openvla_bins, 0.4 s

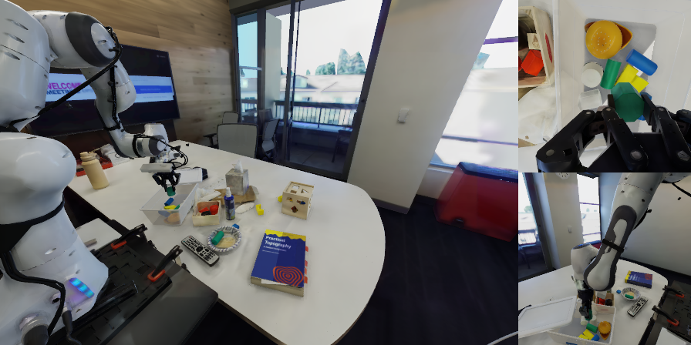R -477 90 961, 0 90 43, -100 1 -2, 38. Camera 643, -1 -90 -43

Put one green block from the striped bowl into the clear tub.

116 164 153 127 119 124 1
